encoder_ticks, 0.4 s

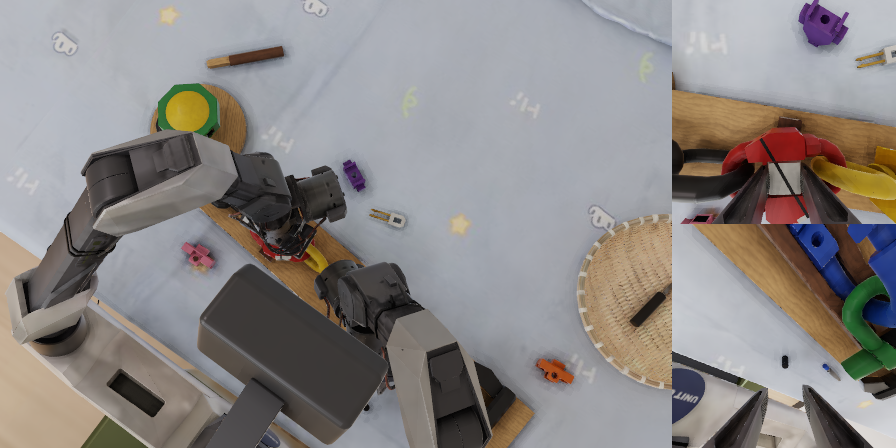R joints 55 129 -93 72 -7 21, 160 -99 82, -39 -31 -87, 62 -78 0, 33. L joints -36 113 -67 28 10 -40, 277 145 50, -1 -1 -100, 8 -100 0, 27. Camera 167 -38 1190, 15 11 -98, 58 -82 0
2669,3512,987,2872,1968,2289,33,1640,3337,1284,2367,2167,1597,27

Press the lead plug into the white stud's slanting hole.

2656,3517,1079,2773,1972,2294,34,1640,3337,1284,2367,2167,1597,0
